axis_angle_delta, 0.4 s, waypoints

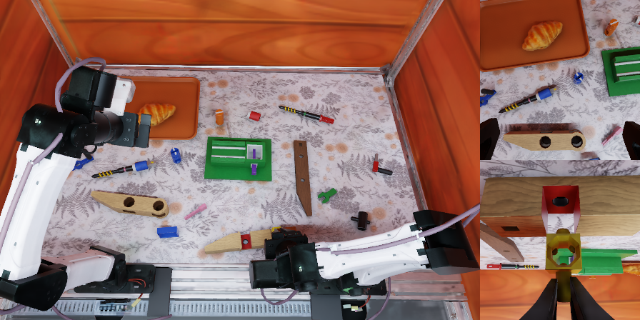R 109 -120 89, 70 10 -70, -13 99 1, 11. L 274 239 332, 58 -9 -81, -16 -99 -1, 90. Camera -146 5 957, 48 -2 -88, 0 -100 3

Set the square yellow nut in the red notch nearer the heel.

right position: 0.0 -0.1 -0.9; rotation: -0.26 0.67 -0.70 0.8; gripper: 0.0
left position: 0.0 0.0 0.0; rotation: 1.00 0.02 -0.03 0.1
